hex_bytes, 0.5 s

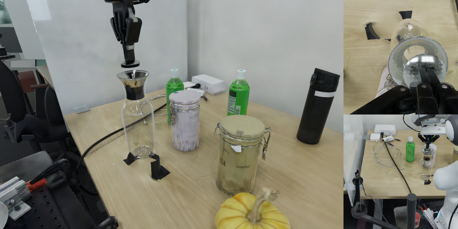R -108 92 514, -1 100 0, -55 0 84, 5. Camera 389, -2 45 89, 100 4 0

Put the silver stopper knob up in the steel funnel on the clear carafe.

7F57DD96A800800800FEE
